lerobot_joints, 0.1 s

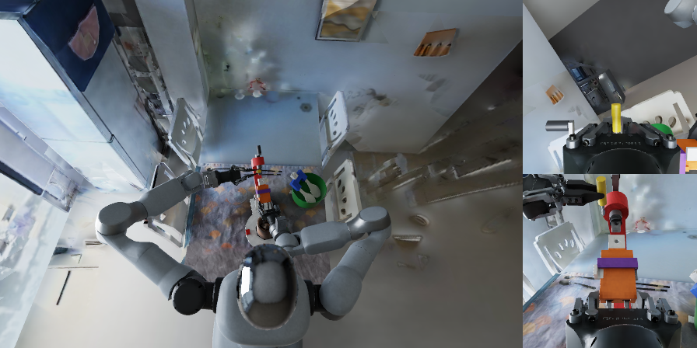R joints 11 54 -87 131 85 18 75, 456 -2 229, 87 30 -40, 28 -95 -11, 54. L joints 142 32 -80 -95 -61 -37 21, 535 39 367, 28 -95 -10, -84 -20 -51, 13. Camera -87 26 1425, 50 -1 -87, 3 -100 2
{"right_j1.pos": 10.9, "right_j2.pos": 54.0, "right_j3.pos": -86.6, "right_j4.pos": 131.1, "right_j5.pos": 84.9, "right_j6.pos": 18.0, "right_j7.pos": 75.2, "right_grip.pos": 53, "left_j1.pos": 142.4, "left_j2.pos": 31.6, "left_j3.pos": -80.1, "left_j4.pos": -95.4, "left_j5.pos": -61.0, "left_j6.pos": -36.6, "left_j7.pos": 21.3, "left_grip.pos": 13}

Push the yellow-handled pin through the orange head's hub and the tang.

{"right_j1.pos": 11.2, "right_j2.pos": 54.0, "right_j3.pos": -86.3, "right_j4.pos": 130.9, "right_j5.pos": 85.1, "right_j6.pos": 17.9, "right_j7.pos": 75.0, "right_grip.pos": 13, "left_j1.pos": 145.4, "left_j2.pos": 30.9, "left_j3.pos": -84.4, "left_j4.pos": -95.1, "left_j5.pos": -59.9, "left_j6.pos": -35.0, "left_j7.pos": 22.1, "left_grip.pos": 0}
